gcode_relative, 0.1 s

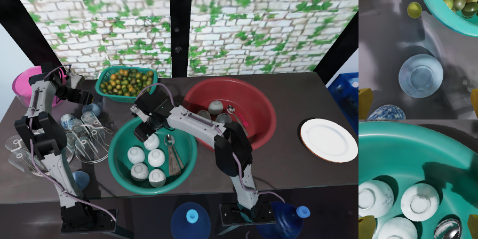R 336 77 143, 32 38 -87, 76 -66 -1, 87. L 535 420 131, 45 -16 -88, -32 -95 1, 94. Camera -125 -46 865, 57 -1 -82, -4 -100 -1

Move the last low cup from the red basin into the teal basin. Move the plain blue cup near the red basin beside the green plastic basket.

T1 G91 G1 X0.0 Y0.0 Z0.0 A0.0 B0.0 C0.0 S87.8
T2 G91 G1 X0.0 Y0.0 Z0.0 A0.0 B0.0 C0.0 S94.0
